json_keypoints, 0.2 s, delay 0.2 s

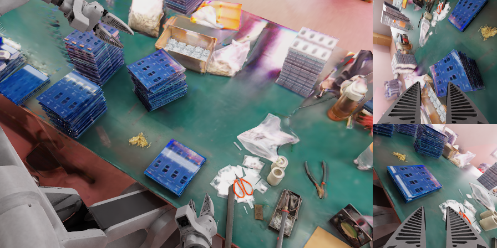R 390 -173 107, 60 58 -55, 80 -40 44, 48. L 522 409 349, 58 -46 -67, -62 28 -73, 58. Camera 105 -446 1089, 37 45 -81, 77 -64 0
{"right": {"points": [317.9, -243.0, 173.4, 362.6, -159.5, 92.3, 416.8, -186.9, 122.2]}, "left": {"points": [452.2, 463.9, 429.5, 497.7, 419.8, 320.4, 546.4, 398.1, 377.3]}}

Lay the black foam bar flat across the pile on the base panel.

{"right": {"points": [335.7, -260.0, 181.1, 374.0, -184.4, 89.7, 427.6, -221.6, 106.2]}, "left": {"points": [452.2, 463.9, 429.4, 497.0, 420.2, 319.6, 546.8, 397.9, 377.6]}}
